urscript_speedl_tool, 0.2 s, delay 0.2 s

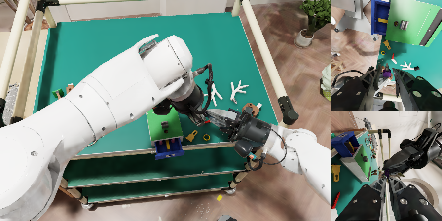R 115 616 358, -91 -4 42, 8 -99 7, 8. L 96 610 355, 40 91 11, -35 4 94, 29. Camera 746, 1 86 51, 100 -1 0

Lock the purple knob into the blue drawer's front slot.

speedl(in_tool([0.009, 0.018, -0.001, -0.03, -0.24, 0.34]), a=5) # right
rq_move(255) # right
speedl(in_tool([0.132, 0.048, -0.001, 0.03, 0.02, 0.19]), a=5) # left
rq_move(166) # left
